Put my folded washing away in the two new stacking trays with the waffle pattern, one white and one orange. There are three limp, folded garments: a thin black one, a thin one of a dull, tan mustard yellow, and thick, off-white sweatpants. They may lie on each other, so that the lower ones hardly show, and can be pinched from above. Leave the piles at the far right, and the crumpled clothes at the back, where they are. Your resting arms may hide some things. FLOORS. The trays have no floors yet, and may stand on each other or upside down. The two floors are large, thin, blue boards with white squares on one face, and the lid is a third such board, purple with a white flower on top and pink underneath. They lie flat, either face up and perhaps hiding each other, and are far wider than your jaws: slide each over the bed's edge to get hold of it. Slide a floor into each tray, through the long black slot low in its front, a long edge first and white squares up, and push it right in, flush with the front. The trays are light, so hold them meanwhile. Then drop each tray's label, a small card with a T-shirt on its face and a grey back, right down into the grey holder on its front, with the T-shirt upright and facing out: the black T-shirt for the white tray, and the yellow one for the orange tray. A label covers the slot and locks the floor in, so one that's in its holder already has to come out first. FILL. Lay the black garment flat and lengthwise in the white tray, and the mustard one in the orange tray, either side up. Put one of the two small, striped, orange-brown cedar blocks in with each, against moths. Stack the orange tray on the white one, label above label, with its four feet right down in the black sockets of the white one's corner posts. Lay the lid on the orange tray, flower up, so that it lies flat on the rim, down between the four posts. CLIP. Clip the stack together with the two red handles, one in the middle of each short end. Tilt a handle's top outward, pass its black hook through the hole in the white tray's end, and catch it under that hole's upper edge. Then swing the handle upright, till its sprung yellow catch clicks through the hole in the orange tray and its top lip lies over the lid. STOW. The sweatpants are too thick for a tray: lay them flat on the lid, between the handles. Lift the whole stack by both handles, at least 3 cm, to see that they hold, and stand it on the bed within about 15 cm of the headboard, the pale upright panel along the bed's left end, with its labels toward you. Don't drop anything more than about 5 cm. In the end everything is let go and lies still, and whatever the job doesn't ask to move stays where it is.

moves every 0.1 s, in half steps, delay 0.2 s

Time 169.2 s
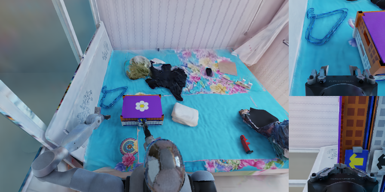C548 R497766422471500596501600501003e585778291 L414763428505574567600497496053e381687297

R500500522
R499504520
R500504514
R501500506
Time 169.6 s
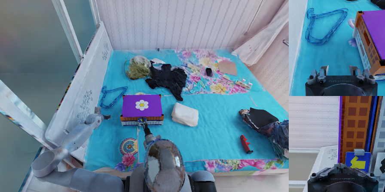C548 R497767425471499596501600501003e584778292 L414763428505574567600497496053e381687297

R501498494500500502508
R500498488500500502508
R499500484500500500506
R499500484
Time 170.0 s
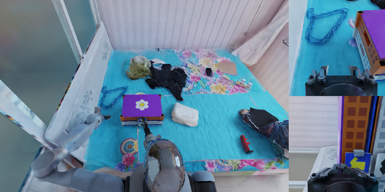C548 R497767424472499596500600501009e584778292 L414763428505574567600497496053e381687297

R499500484
R502502486
R500500488
R501500494
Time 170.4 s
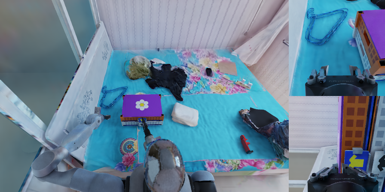C548 R497767421472499596501600501010e585778290 L414763428505574567600497496053e381687297

hold
hold
hold
R502490486
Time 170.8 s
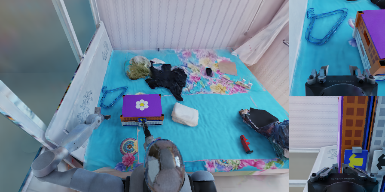C548 R497767421471499596501600501010e586778289 L414763428505574567600497496053e381687297

R503478471
R548478472491508510528
R594482480487514516528
R628484489483520519520e518498428
R637486494481520521505e508498424
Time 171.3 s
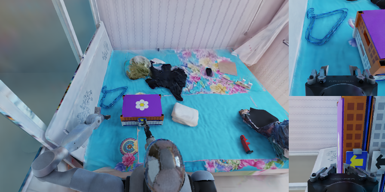C548 R506764416476503597495600495033e588778283 L414763428505574567600497496053e381687297

R641488493482522523500
R645488492484522523500
R643486493484522523500
R643486495481522521500e493496459
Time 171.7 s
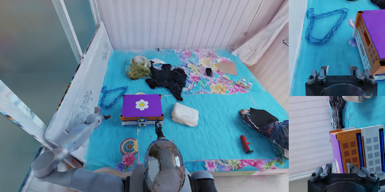C548 R534763414489515598478596483037e591777271 L414763428505574567600497496053e381687297

R643486493483522521500e484500464
R642488491483522521500
R642494489481522519500
R642492487483522519500e493502497
